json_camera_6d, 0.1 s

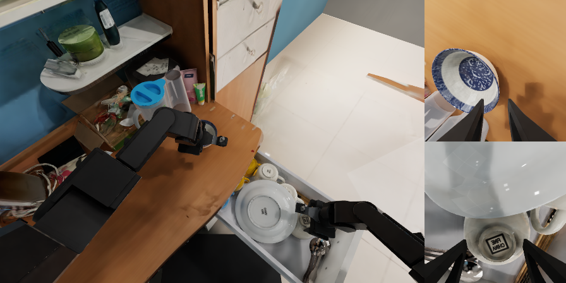R 346 286 683, -21 45 87, 31 -81 49, 69. L -53 6 642, 8 24 97, -19 96 -22, 29. Base. Camera 646, -2 -50 -86
{"right": {"position": [0.346, 0.286, 0.683], "rotation": [-0.927, -0.373, -0.030, 0.311, -0.812, 0.493], "gripper": 0.069}, "left": {"position": [-0.053, 0.006, 0.642], "rotation": [0.979, 0.163, -0.120, -0.187, 0.958, -0.219], "gripper": 0.029}, "base": [0.000, 0.000, 0.000]}

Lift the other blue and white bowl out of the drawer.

{"right": {"position": [0.346, 0.286, 0.683], "rotation": [-0.927, -0.373, -0.029, 0.311, -0.812, 0.494], "gripper": 0.067}, "left": {"position": [-0.053, 0.006, 0.642], "rotation": [0.979, 0.163, -0.120, -0.187, 0.958, -0.219], "gripper": 0.031}, "base": [0.000, 0.000, 0.000]}
